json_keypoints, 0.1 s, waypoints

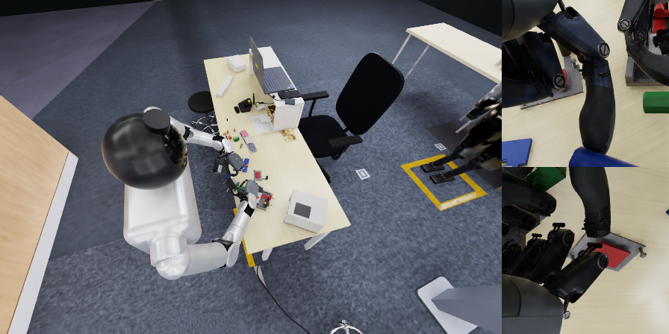R 300 61 64, -39 46 -80, 65 75 12, 12, tips 22 91 50, 6 134 127, -22 87 78, -43 102 82, -63 120 75. L 272 149 92, -27 -20 -94, -58 81 0, 11, tips 20 -60 64, 13 -124 131, -18 -101 59, -38 -117 63, -56 -130 67. Camera 177 -462 1081, 19 52 -83, 94 -34 0
{"right": {"points": [346.5, 5.9, 159.8, 289.5, 49.4, 62.2, 310.6, 73.5, 66.0], "thumb": [21.7, 90.8, 49.8], "index": [6.0, 133.6, 126.9], "middle": [-22.4, 86.5, 78.2], "ring": [-43.2, 102.2, 81.5], "little": [-62.8, 119.5, 75.4]}, "left": {"points": [304.4, 173.0, 205.0, 262.7, 161.5, 92.0, 281.0, 136.1, 92.2], "thumb": [20.3, -60.2, 63.8], "index": [13.3, -124.4, 130.5], "middle": [-18.1, -101.5, 58.8], "ring": [-37.5, -117.3, 63.5], "little": [-55.6, -129.6, 67.2]}}

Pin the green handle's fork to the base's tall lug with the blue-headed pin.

{"right": {"points": [346.4, 5.1, 152.8, 294.0, 54.2, 56.1, 307.2, 69.1, 58.6], "thumb": [21.7, 90.9, 49.7]}, "left": {"points": [304.2, 172.9, 205.1, 265.8, 156.8, 92.1, 277.5, 140.6, 92.2], "thumb": [20.1, -59.9, 63.4], "index": [13.3, -124.6, 130.6]}}
